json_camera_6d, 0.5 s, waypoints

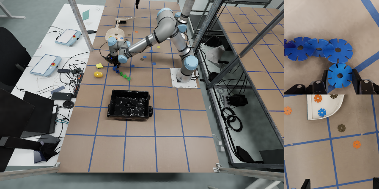R -47 -896 1218, -14 42 90, 15 -89 43, 88. L -274 -302 1289, -5 48 88, -81 -53 25, 38. Camera 1018, 5 -48 -88
{"right": {"position": [-0.047, -0.896, 1.218], "rotation": [-0.980, -0.189, -0.060, 0.145, -0.889, 0.434], "gripper": 0.088}, "left": {"position": [-0.274, -0.302, 1.289], "rotation": [-0.583, 0.700, -0.412, -0.811, -0.531, 0.246], "gripper": 0.038}}

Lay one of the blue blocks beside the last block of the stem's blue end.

{"right": {"position": [-0.047, -0.896, 1.218], "rotation": [-0.980, -0.189, -0.060, 0.145, -0.889, 0.434], "gripper": 0.088}, "left": {"position": [-0.273, -0.300, 1.292], "rotation": [-0.584, 0.701, -0.409, -0.811, -0.530, 0.250], "gripper": 0.036}}
